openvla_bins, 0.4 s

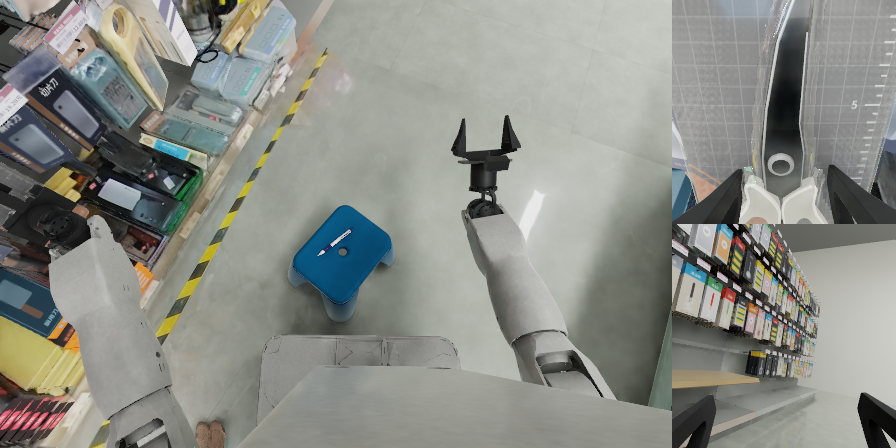R 338 -231 754, -7 -97 -22, 99 -4 -14, 89. L -649 -38 688, -87 -28 41, 42 -85 31, 52. Base. Camera 1156, 0 -34 -94

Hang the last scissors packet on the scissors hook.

128 128 128 128 128 128 252 121 128 133 127 128 128 101 128 128 128
